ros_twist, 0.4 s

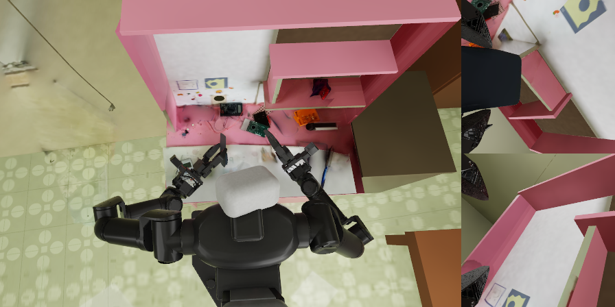R 405 -128 287, 60 62 51, 64 1 -77, 92. L 375 48 231, 66 -73 19, -53 -27 80, 87. Camera -10 46 1345, 30 -2 -95, -6 -100 0

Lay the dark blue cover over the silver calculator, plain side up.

right_twist: {linear: {x: -0.002, y: -0.144, z: 0.007}, angular: {x: 0.00, y: 0.00, z: 0.00}}
right_gripper: {position: 0.092}
left_twist: {linear: {x: -0.029, y: 0.081, z: -0.065}, angular: {x: 0.39, y: 0.21, z: 0.20}}
left_gripper: {position: 0.046}
